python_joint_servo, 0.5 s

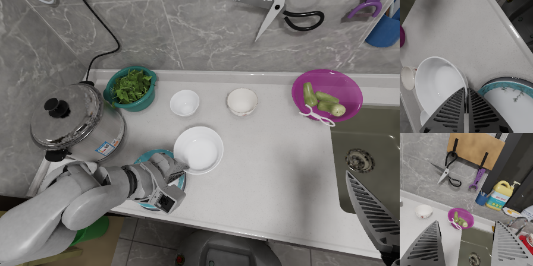R joints -70 13 -26 -168 -103 -61 69, 455 -242 369, 92 -8 -37, 6 -93 35, 118. L joints 3 73 70 -136 21 30 -57, 485 157 118, 38 -21 -90, -77 47 -44, 5. Camera 357 1 694, 39 20 -90, 16 -98 -15
right.servo_j([-1.220, 0.220, -0.448, -2.924, -1.795, -1.072, 1.213])
right.gripper.move(0.118)
left.servo_j([0.054, 1.277, 1.214, -2.366, 0.360, 0.530, -0.996])
left.gripper.move(0.005)

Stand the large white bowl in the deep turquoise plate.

left.servo_j([0.111, 1.525, 1.192, -2.480, 0.270, 0.478, -0.882])
left.gripper.move(0.000)
